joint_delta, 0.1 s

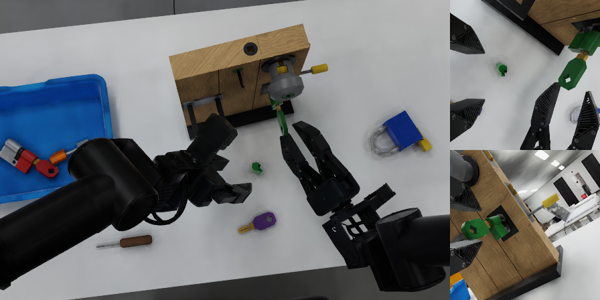R joints -57 -24 140 -63 148 16 76, 477 -120 151, 91 42 -5, -27 49 -83, 40. L joints -63 31 -99 -83 76 32 0, 414 -2 111, 13 -51 -85, -80 -56 22, 61. Camera 233 38 1178, 22 -2 -98, -11 -99 0

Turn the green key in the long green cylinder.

R490479474434449518484501 L500500500500500500500501
